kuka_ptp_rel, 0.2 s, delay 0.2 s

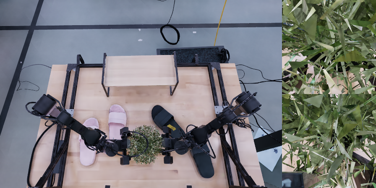R joints 32 104 41 28 27 18, -155 -51 77, 1 86 -51, 100 -1 1, 27. L joints -30 107 45 27 -29 -18, -156 35 84, 5 -87 -49, -100 -5 -1, 69. Camera -293 3 1050, 40 1 -92, 0 -100 -2

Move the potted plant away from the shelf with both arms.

R: PTP_REL {A1 0.47, A2 0.62, A3 0.26, A4 0.23, A5 0.40, A6 0.30}
R: GRIP(26.0)
L: PTP_REL {A1 -0.44, A2 0.54, A3 0.25, A4 0.14, A5 -0.34, A6 -0.29}
L: GRIP(62.5)
